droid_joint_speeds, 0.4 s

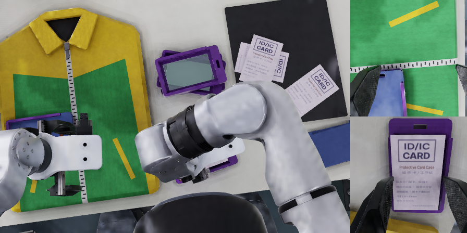R joints -97 -4 107 1 -83 -72 14, 171 -29 28, 7 -25 -97, -98 -21 -2, 52. L joints -30 82 -44 -29 -16 28 -56, 183 157 73, -4 -35 -94, -100 8 1, 79. Camera 93 17 987, 15 -2 -99, -14 -99 0

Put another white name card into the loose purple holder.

[0.01, 0.00, -0.01, 0.01, 0.05, -0.02, 0.06, 0.50, 0.00, 0.00, 0.00, 0.00, 0.00, 0.00, 0.00, 0.02]
